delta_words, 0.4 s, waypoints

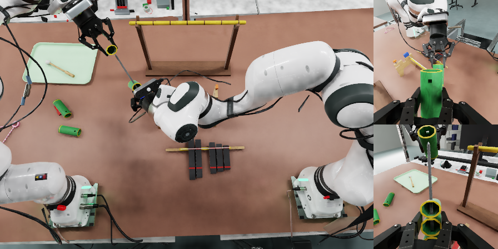R -201 773 436, -54 50 68, 79 2 61, 39. L -298 675 557, 55 64 -54, -75 10 -65, 40. Camera 1039, -2 93 36, 100 2 0

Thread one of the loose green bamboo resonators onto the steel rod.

R right 0 tipaway 0 close 39 L right 3 down 2 near 2 tipaway 0 close 40
